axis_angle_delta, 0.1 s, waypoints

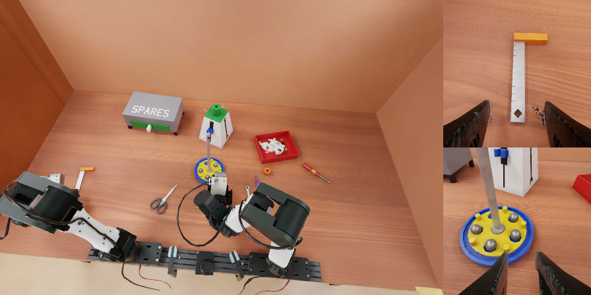R 270 -20 68, 91 7 -41, 8 -100 1, 27. L 184 541 50, 72 10 -69, 15 -99 1, 52. Camera -132 -47 920, 55 3 -83, 9 -100 2

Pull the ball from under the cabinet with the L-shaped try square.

right position: 0.0 -0.1 -0.1; rotation: -0.64 -0.46 0.62 0.4; gripper: 2.7
left position: -0.1 -0.1 -0.1; rotation: -0.39 -0.90 -0.18 0.6; gripper: 5.2
